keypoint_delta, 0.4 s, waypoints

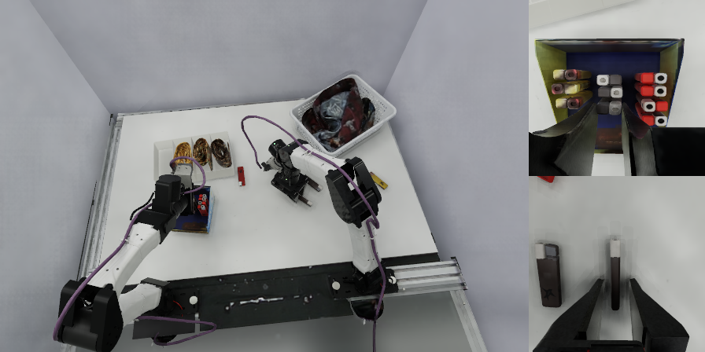R 100 971 457, -1 100 -1, -60 -1 -80, 30. L -266 893 403, 5 69 72, 100 0 -7, 23. Camera 987, -1 87 48, 100 2 0

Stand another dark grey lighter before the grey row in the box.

R500500501496500496501500504 L500503499490501499508501498
